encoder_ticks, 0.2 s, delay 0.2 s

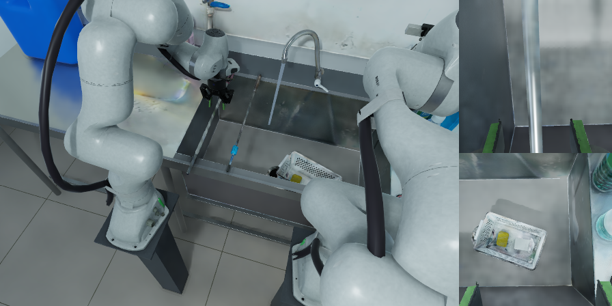R joints -3 -62 -8 -159 -4 126 -7, 355 -362 742, 50 0 -87, 2 -100 1, 88. L joints -3 22 -8 -132 7 152 -15, 515 201 370, -1 1 -100, 0 -100 -1, 54. Camera -363 -107 1313, 56 16 -81, 28 -96 0
2017,1337,1960,234,2004,3485,1968,88,2016,2298,1959,551,2124,3778,1872,54

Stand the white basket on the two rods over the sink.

2043,1429,1944,248,2000,3505,1915,88,2025,2240,1949,539,2108,3730,1886,54
